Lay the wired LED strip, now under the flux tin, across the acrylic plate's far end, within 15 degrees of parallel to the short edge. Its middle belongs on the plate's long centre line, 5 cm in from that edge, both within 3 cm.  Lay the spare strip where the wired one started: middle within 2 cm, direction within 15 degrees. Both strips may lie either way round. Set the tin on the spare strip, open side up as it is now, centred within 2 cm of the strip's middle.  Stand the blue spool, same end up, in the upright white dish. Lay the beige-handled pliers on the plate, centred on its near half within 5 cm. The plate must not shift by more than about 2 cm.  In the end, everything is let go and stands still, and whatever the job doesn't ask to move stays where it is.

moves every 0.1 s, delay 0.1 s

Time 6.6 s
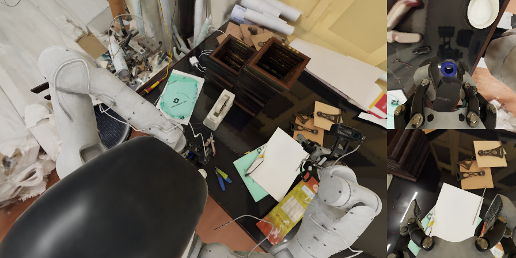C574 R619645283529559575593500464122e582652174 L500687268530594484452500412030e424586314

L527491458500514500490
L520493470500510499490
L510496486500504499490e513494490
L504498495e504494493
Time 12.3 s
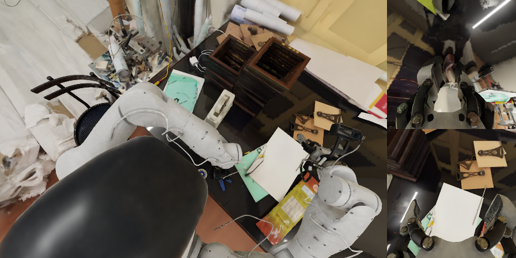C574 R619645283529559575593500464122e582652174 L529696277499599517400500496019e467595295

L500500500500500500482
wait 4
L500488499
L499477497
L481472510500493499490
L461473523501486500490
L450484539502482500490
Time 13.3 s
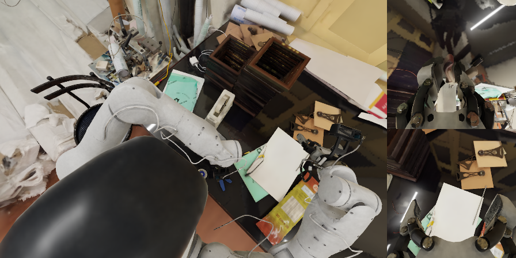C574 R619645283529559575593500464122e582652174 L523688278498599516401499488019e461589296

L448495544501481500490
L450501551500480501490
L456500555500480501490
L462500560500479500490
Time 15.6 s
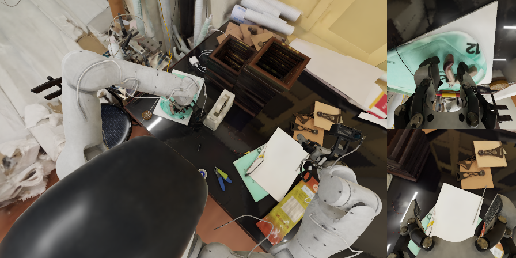C574 R619645283529559575593500464122e582652174 L484694335487599511433500426030e426591317

L484482498499483498500
L476487496499474498500
L470491495499470498500
L469493494499469498500
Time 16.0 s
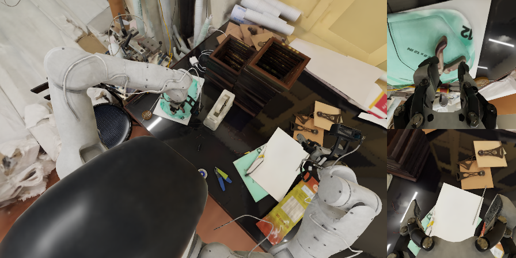C574 R619645283529559575593500464122e582652174 L478689333488599506457500410031e419587315

L468495494499468497500
L469496494500468497500
L468497493500468497500
L469497493500468497500
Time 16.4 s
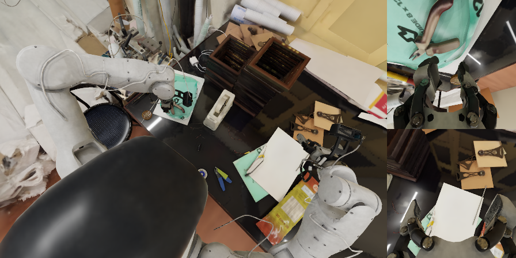C574 R619645283529559575593500464122e582652174 L466687331491600500503500400031e405586313

L469497493500468497500
L470497493500468497500
L470497492501468497500
L470496492501468497500
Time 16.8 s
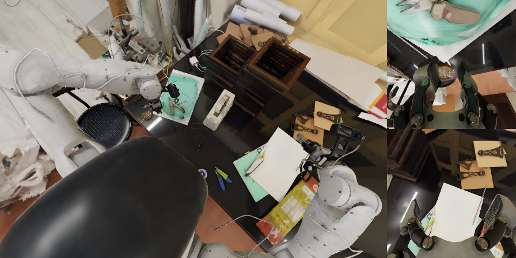C574 R619645283529559575593500464122e582652174 L453685329495600498548501412031e389588310

L471496492501469497500
L472497492502470497500
L479498493502477498500
L485498494501484498500
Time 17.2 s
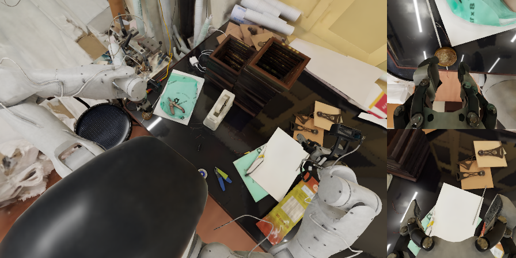C574 R619645283529559575593500464122e582652174 L441684327499600500581501441031e373594303

L493498497500492499500
L499499497e498498496
Le501495498
hold
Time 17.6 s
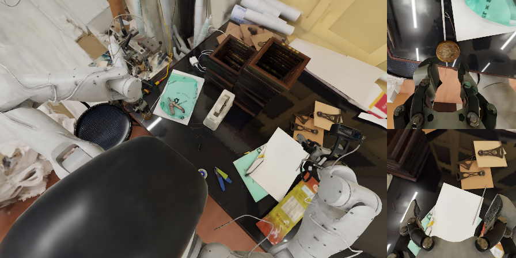C574 R619645283529559575593500464122e582652174 L439684326500600500587500451031e368597301

hold
hold
L499509500500500500536
L499517501500500500536
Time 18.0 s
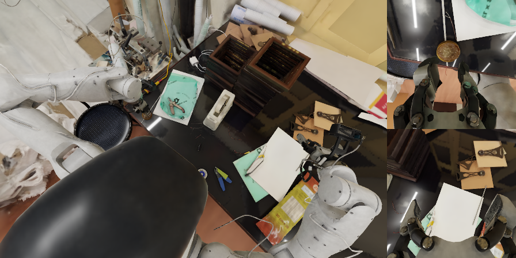C574 R619645283529559575593500464122e582652174 L439684326500600501587500451037e368597301

L498523499499500500524
L499525499500500500506
L499520498
L499514497
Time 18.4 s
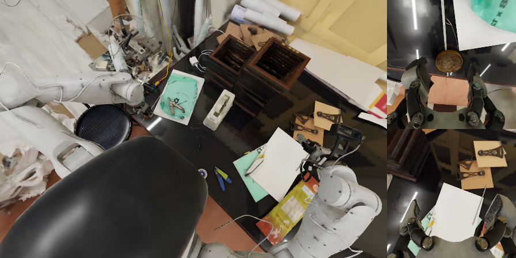C574 R619645283529559575593500464122e582652174 L438692326501600501587500450067e369599303

L500509499e505496503
L500506500e506494502
L498503500
hold
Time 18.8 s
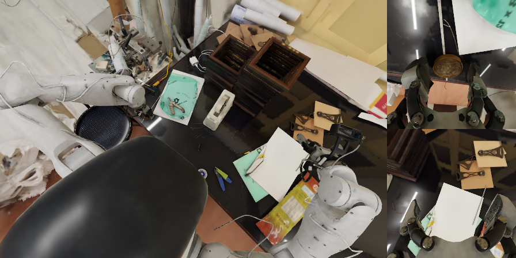C574 R619645283529559575593500464121e582652174 L438696326501600501587500450067e370599304

hold
hold
L500500501500500500460
L500500501500500500460
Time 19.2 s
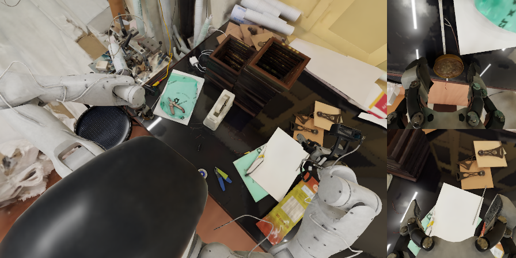C574 R619645283529559575593500464121e582652174 L438696326500600501587500450061e370599304

L500500501500500500460
L500500500500500500460
L500500500500500500460
L500500500500500500460
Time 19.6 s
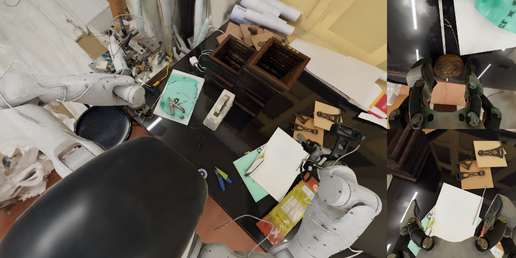C574 R619645283529559575593500464121e582652174 L438696326500600501587500450052e370599304

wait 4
L501491499
L503481498
L518481485
L532485472
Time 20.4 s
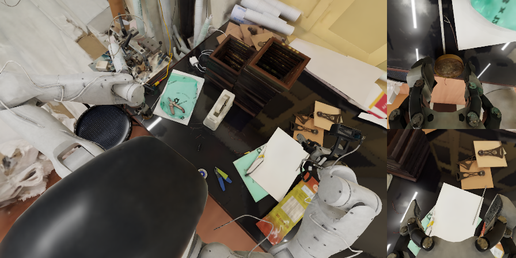C574 R619645283529559575593500464121e582652174 L440692325500600500587500451052e371597304

L529500471
L522512478e527490514
L510516487e521491509
L502514495
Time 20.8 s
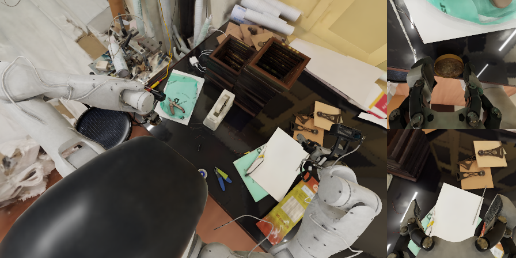C574 R619645283529559575593500464121e582652174 L450692316501600501587499451052e379594308

L499511498
L499508498
L500503499e507491499
Le506490498
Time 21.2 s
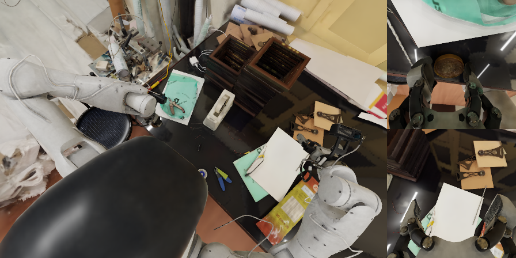C574 R619645283529559575593500464121e582652174 L450696315501600501587500451052e382593310

L499500502
hold
hold
hold
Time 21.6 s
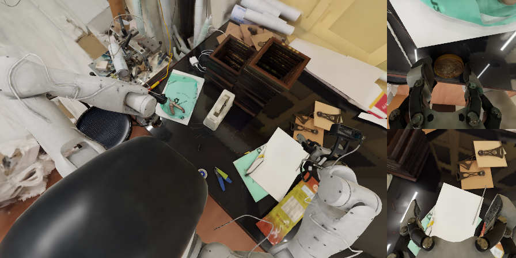C574 R619645283529559575593500464121e582652174 L450696315500600501587500450052e383591309

hold
L500500500500499500515
L500499500500500500515
L499487501500500500513
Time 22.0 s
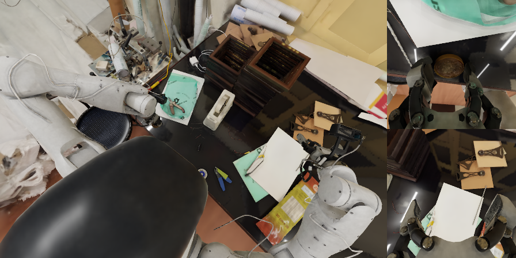C574 R619645283529559575593500464121e582652174 L450696315500600501587500451058e383591308

L498476502e499478484
L484472520e488478475
L468474537
L470484537
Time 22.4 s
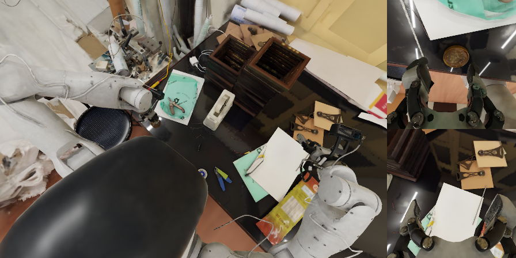C574 R619645283529559575593500464121e582652174 L446688319500600500586500449065e381585303

L477493528
L488499514
L496500505
hold
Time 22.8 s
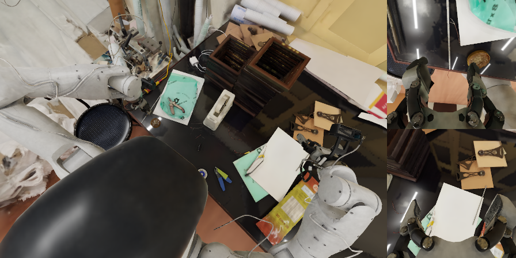C574 R619645283529559575593500464121e582652174 L438685328500600501587500451065e375585298

hold
hold
L501511500500500500460
L501523500499500500460
L499526499499500500462
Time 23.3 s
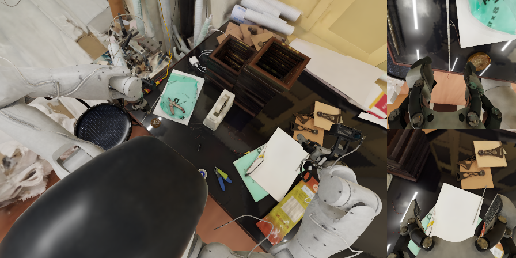C574 R619645283529559575593500464121e582652174 L438688329501600501587500451044e376586299

L499522499499500500481
L500515498499500500492
L500510499
L500506500
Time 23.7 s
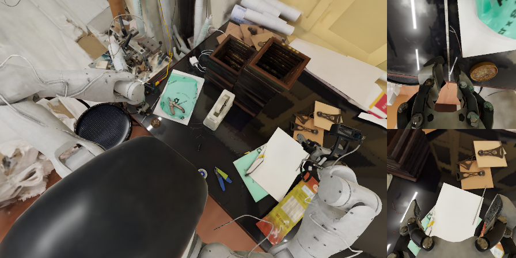C574 R619645283529559575593500464121e582652174 L438695328501600500587499450015e377589303

L500505500
L500504500
L500504500
L500504500
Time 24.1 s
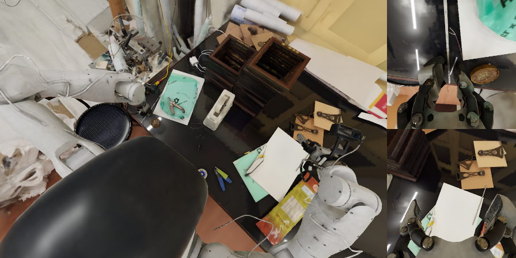C574 R619645283529559575593500464121e582652174 L438696329501600500587499450015e377590304

L499504500
L500500500
L500500500
L500496500
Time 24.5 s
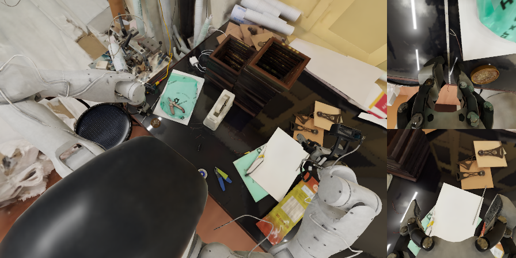C574 R619645283529559575593500464121e582652174 L438696329501600500587499451015e377590304

L500496500
L500497500
hold
hold
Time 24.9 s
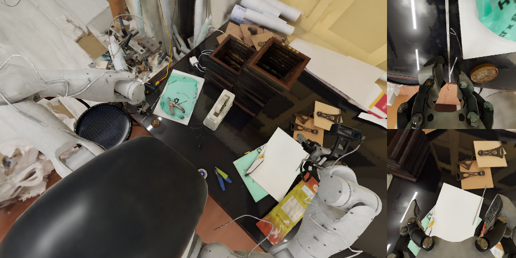C574 R619645283529559575593500464121e582652174 L438695329501600500587499451015e377589303

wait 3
L500501499
L500502499
L500503500
L500504500
L500503500501500501500
L500503500
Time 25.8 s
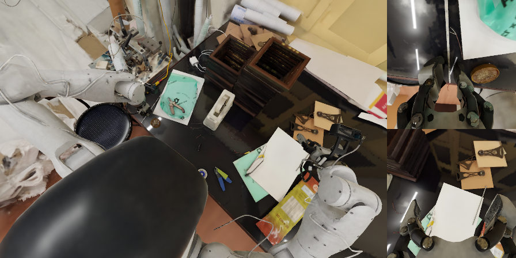C574 R619645283529559575593500464121e582652174 L438696329500600500587500451015e377589304

L500502500
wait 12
L500502499
L500503500
L500503500
L500503499
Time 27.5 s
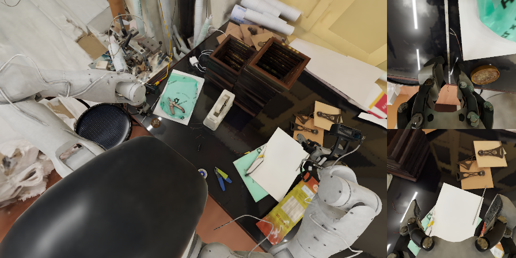C574 R619645283529559575593500464121e582652174 L438696329500600501587501451015e378589304

L499503499
L499503499
L499503499
L499503499
L499503499
L499503499
L499503499
L499503499
L499503499
L499503499
L499503499
L499503499500500500485
L499503499500500500485
L499501499500500500493
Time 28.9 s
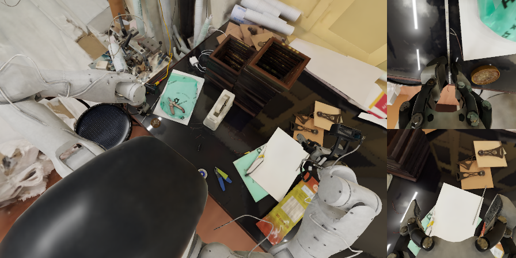C574 R619645283529559575593500464121e582652174 L438697329500600501587501451005e378589304

hold
hold
hold
L500499500
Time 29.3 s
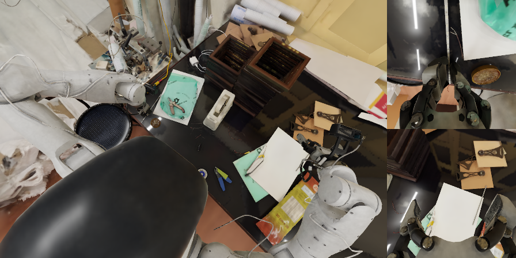C574 R619645283529559575593500464121e582652174 L438697328500600501587501451003e378589304

L500497500
L501498500
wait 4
L501489503500501500498
L503479504500502500498
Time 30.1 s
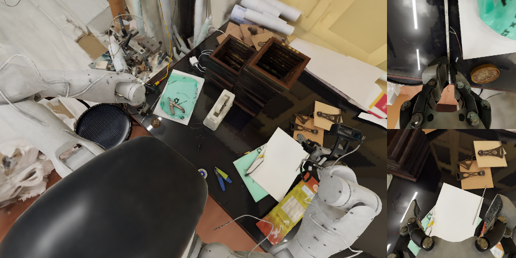C574 R619645283529559575593500464121e582652174 L438696328500600500587500450003e378589304

L517478523502514501498
L530482539503526503498
L537491548504530504498
L538498548504531504498
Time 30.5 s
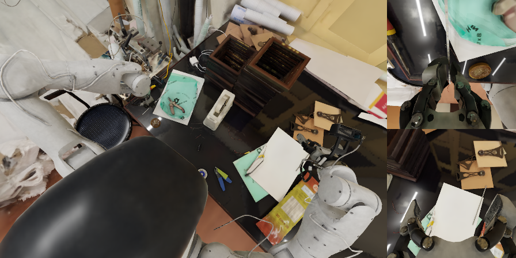C574 R619645283529559575593500464121e582652174 L446688338498600503571504430003e388584306

L538502548505532503498
L538502548505531503498
L538501548505531502498
L539501549505531501498e536518516
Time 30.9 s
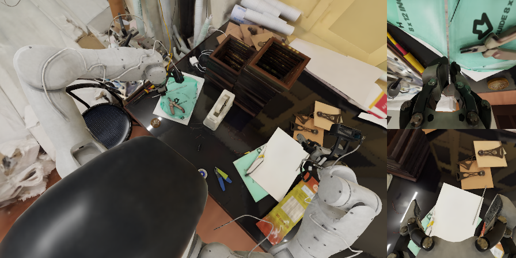C574 R619645283529559575593500464121e582652174 L462688357497599511531511406003e407585313

L539501549505531501498e533522515
L539502548505531500498
L533506540504525499498
L525511532503519499498
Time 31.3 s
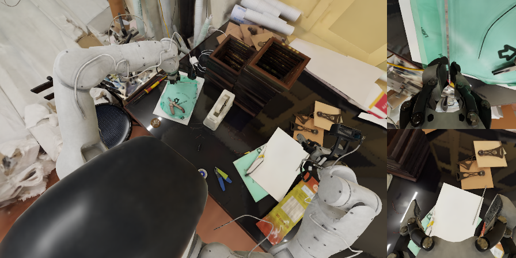C574 R619645283529559575593500464121e582652174 L477688376503598518486518403003e420593319

L514514519502511500498
L506515509501504500498
L501511503
L500507501
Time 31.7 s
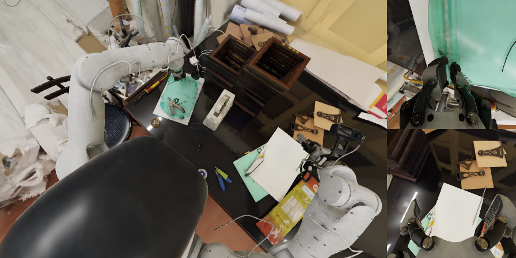C574 R619645283529559575593500464121e582652174 L483693383506598520472521406003e426599321

L500503501
hold
hold
hold
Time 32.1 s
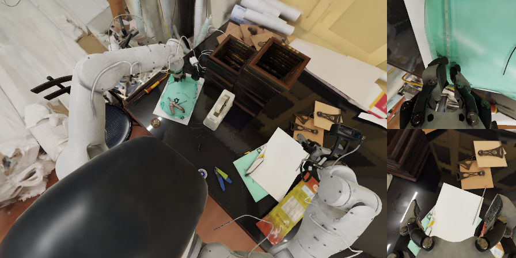C574 R619645283529559575593500464121e582652175 L483695383506598520472521406003e427600321

R510509500497503501460 L500499501500500500516
R521517500494506503460 L500499501500500500516
R536531500489511506460 L500491500499500500512
R547540500486514508460e506485528 L500484500497500501500
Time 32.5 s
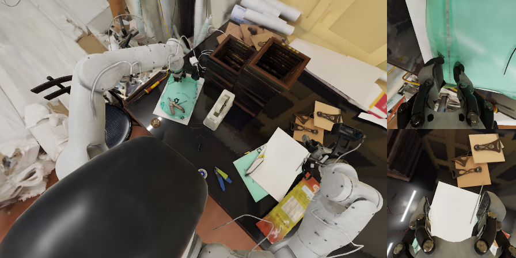C574 R626650282532565569591500458086e582652178 L482694383506598519472520406016e427600321

R552545502484516509460e505481535 L501470502496500501500
R555544500484516509460 L501461502495500502500
R549546502487515510472 L501465503496500501500
R546548501488514511485 L501473504497500501500
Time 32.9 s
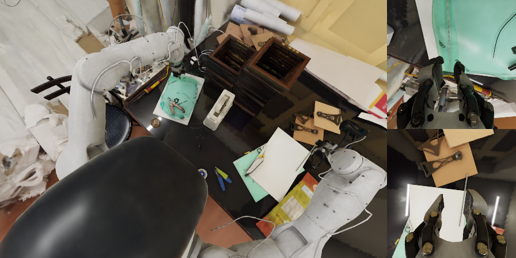C574 R647668282535582546580499439032e583646193 L482683382504599512471512405017e429598320

R530540502491509508495 L500487502
R517530502495506506500 L500495503
R508516501498503503500 Le495502502
R502505500 Le495502502
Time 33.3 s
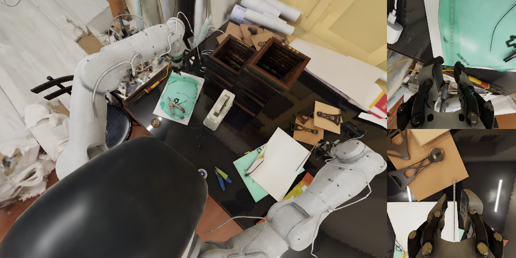C574 R658683282531589533572500431024e580639210 L483678383503599510471510405017e430597319

hold
hold
hold
hold
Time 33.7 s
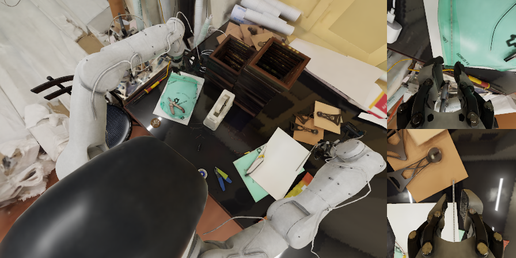C574 R658684282531589532572500430024e580638212 L483679383503599510471510405017e430598320

hold
hold
hold
hold
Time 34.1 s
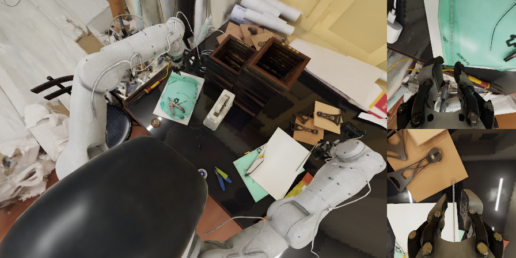C574 R658684282531589532572500430024e579638212 L483678383503599510471510405017e430598320

R500508501499500501492
R501517502498499501492
R500523501498499502495
R500524500
R501519499
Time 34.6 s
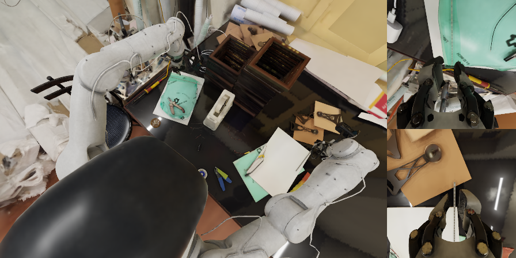C574 R658690283530590531573500431017e578637216 L483678383503599510471510405017e430598320

R500515499
R499510499
R499508499
R500504499
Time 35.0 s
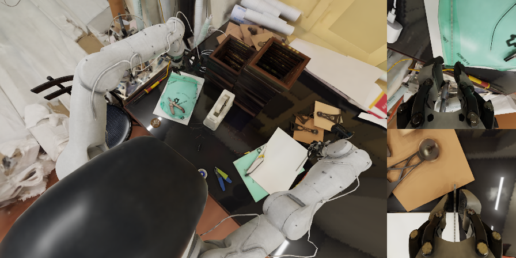C574 R658695283529590531572500431017e577638217 L483678383503599510471510405017e430598320

R501502498
R501501498
hold
hold
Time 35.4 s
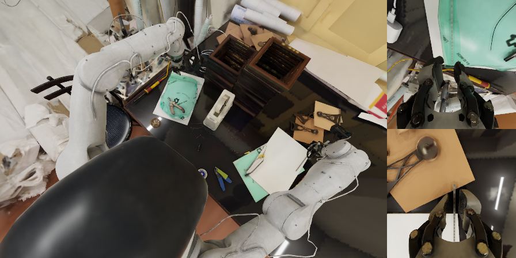C574 R658696283529591531572500431017e577638217 L483678383503599510471510405017e430598320

hold
R500500500500500500483
R500500500500500500483
R500500500500500500492
hold
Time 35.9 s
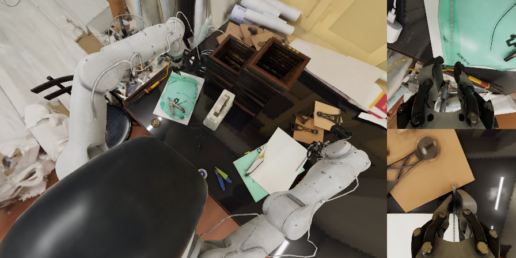C574 R658696283529591531572500431003e577638217 L483678383503599510471510405017e430598320

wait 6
R500488500
R500476500
R483462500500497500498
R466457499500494500498
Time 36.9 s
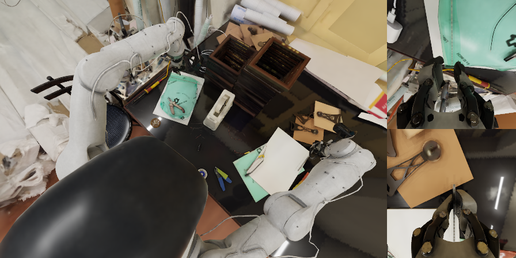C574 R657690283528591531573500431003e578638215 L483678383503599510471510405017e430598320

R446472498500488499498e515527446
R435488499501486498498
R431502496499486498498
R430504496499486499498
